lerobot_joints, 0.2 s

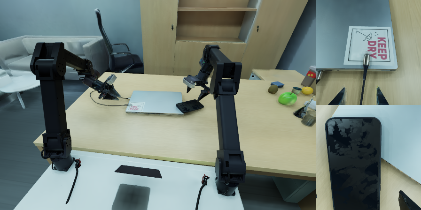R joints 5 142 143 -96 -19 -125, 446 -204 87, -14 31 -94, 78 62 9, 88. L joints 8 115 83 -60 54 94, 383 218 75, 7 -81 -58, -100 -10 2, 31. Camera -282 -110 532, 80 12 -59, 15 -99 0
{"right_j1.pos": 4.9, "right_j2.pos": 141.5, "right_j3.pos": 143.1, "right_j4.pos": -96.4, "right_j5.pos": -19.5, "right_j6.pos": -124.5, "right_grip.pos": 100, "left_j1.pos": 7.7, "left_j2.pos": 115.0, "left_j3.pos": 83.0, "left_j4.pos": -59.7, "left_j5.pos": 53.7, "left_j6.pos": 93.8, "left_grip.pos": 36}

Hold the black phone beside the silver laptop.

{"right_j1.pos": 4.5, "right_j2.pos": 142.0, "right_j3.pos": 142.0, "right_j4.pos": -96.3, "right_j5.pos": -21.3, "right_j6.pos": -125.6, "right_grip.pos": 100, "left_j1.pos": 6.6, "left_j2.pos": 115.6, "left_j3.pos": 82.3, "left_j4.pos": -57.9, "left_j5.pos": 54.1, "left_j6.pos": 93.2, "left_grip.pos": 35}
